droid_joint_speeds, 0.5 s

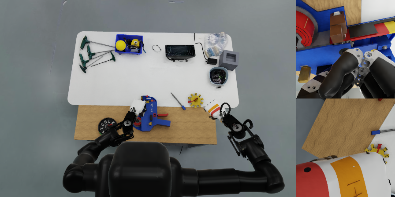R joints 23 -78 36 99 -113 -1 13, 344 -369 188, -11 18 -98, 86 51 0, 32, tips -41 125 185, -43 178 202, -46 125 145, -65 132 133, -87 137 128. L joints -20 -5 -39 -81 132 -18 42, 383 3 76, 3 -49 -87, 99 -11 9, 23, tips 36 109 196, 39 167 208, 41 119 149, 61 124 139, 84 127 136. Camera 79 -25 1306, 29 1 -96, 4 -100 0

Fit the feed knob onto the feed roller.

[0.00, 0.00, 0.00, 0.00, 0.00, 0.00, 0.00, 0.60, 0.000, 0.000, 0.000, 0.000, 0.000, 0.000, 0.000, 0.000, 0.000, 0.000, 0.000, 0.000, 0.000, 0.000, 0.000, -0.02, 0.00, 0.02, 0.07, 0.01, 0.02, -0.06, 1.00, 0.000, 0.000, 0.000, 0.000, 0.000, 0.000, 0.000, 0.000, 0.000, 0.000, 0.000, 0.000, 0.000, 0.000, 0.000]
